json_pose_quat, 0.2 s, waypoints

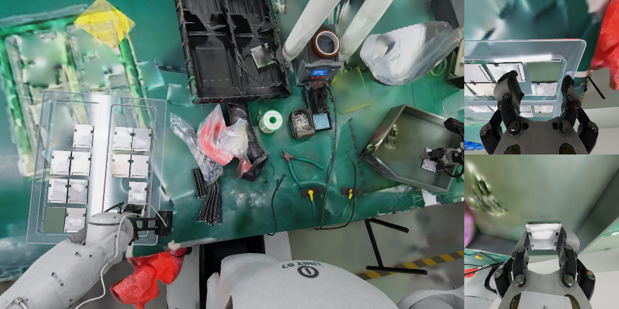R 341 -638 77, 0 1 -100, -33 -94 -1, 57. L 166 355 51, 0 -10 -99, -100 7 -1, 78. Camera 292 199 970, 8 -15 -99, -2 -99 15
{"right": {"position": [0.341, -0.638, 0.077], "rotation": [0.007, -0.986, 0.167, 0.000], "gripper": 0.057}, "left": {"position": [0.166, 0.355, 0.051], "rotation": [0.035, 0.682, -0.730, 0.037], "gripper": 0.078}}

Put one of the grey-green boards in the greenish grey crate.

{"right": {"position": [0.341, -0.642, 0.068], "rotation": [0.016, -0.986, 0.167, -0.001], "gripper": 0.040}, "left": {"position": [0.163, 0.360, 0.044], "rotation": [0.020, 0.682, -0.730, 0.021]}}
